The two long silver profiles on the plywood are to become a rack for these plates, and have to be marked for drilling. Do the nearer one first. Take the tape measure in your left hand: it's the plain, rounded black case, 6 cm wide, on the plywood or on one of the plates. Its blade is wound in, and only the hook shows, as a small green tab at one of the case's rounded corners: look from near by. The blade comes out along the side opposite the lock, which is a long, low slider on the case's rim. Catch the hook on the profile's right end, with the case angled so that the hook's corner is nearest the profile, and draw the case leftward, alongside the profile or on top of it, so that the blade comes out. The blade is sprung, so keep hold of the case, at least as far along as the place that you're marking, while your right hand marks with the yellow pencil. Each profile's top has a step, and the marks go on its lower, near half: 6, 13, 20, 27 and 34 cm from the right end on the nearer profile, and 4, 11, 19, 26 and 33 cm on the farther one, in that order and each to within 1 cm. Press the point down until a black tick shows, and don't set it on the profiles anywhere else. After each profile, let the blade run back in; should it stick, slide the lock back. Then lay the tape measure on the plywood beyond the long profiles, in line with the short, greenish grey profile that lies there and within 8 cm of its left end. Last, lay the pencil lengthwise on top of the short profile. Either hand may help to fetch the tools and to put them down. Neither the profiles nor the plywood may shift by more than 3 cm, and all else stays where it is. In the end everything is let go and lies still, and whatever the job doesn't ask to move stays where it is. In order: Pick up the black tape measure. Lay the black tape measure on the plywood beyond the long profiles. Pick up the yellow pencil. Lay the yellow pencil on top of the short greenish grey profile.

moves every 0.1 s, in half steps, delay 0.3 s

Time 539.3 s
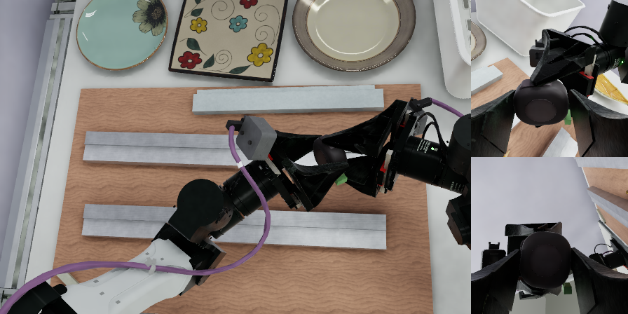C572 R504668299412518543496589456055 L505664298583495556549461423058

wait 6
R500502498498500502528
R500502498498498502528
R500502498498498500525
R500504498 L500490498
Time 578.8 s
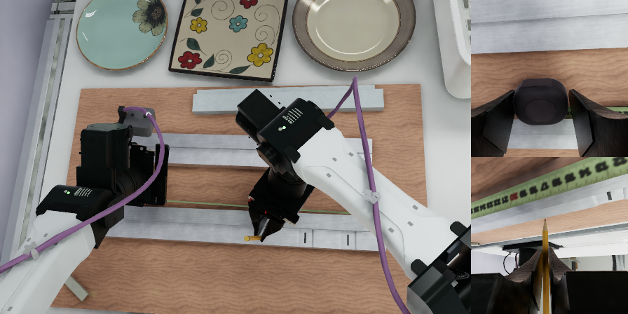C572 R477693273475592469582503443005 L424701299499587549599509486058

hold
hold
hold
hold
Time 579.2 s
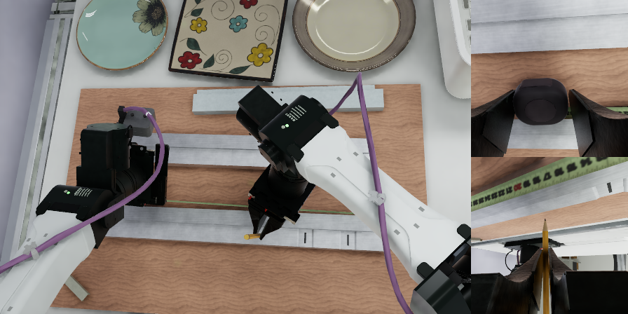C572 R477691273474592470582504443005 L424701299499587549599509486058

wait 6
R500508500
R500514500
R500518500
R500524500
R497524504
R495524505
R495522507
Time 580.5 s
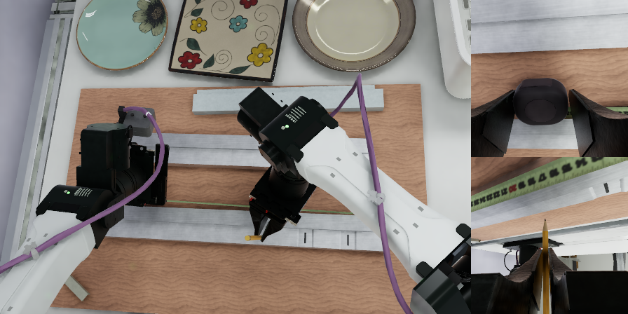C572 R478692272475592468582503443005 L424701299499587549599509486058

R495526505
R497522504
R497520504
R497514504
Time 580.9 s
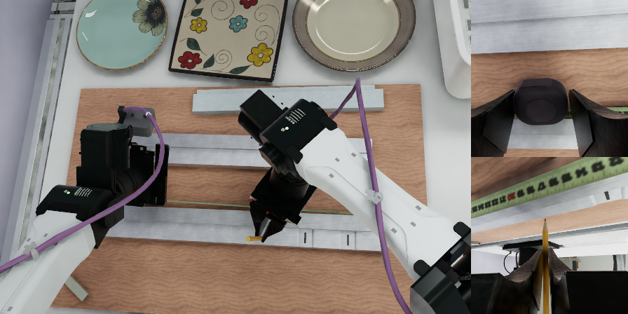C572 R478694272475592469582503443005 L424701299499587549599509486058

R497512504
R497512504
R497512504
R500512502
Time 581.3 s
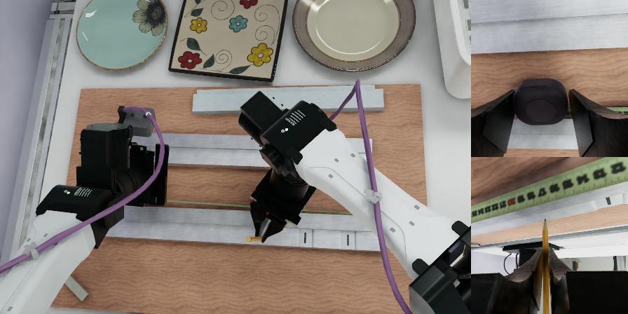C572 R478695272475592469582503443005 L424701299499587549599509486058

R500512502
R500512500
R500508500
R502508500
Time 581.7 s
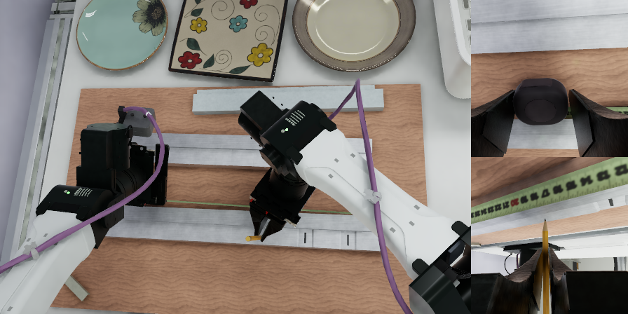C572 R477695273474592469582504443005 L424701299499587549599509486058

R502508500
R502508500
R502508498
R500506498
R500506498
R500506498
R500506498
R500506498
R500506498
R500504498
R500504500
R500504500
R500504500
R500504502
R502504502
R502488502
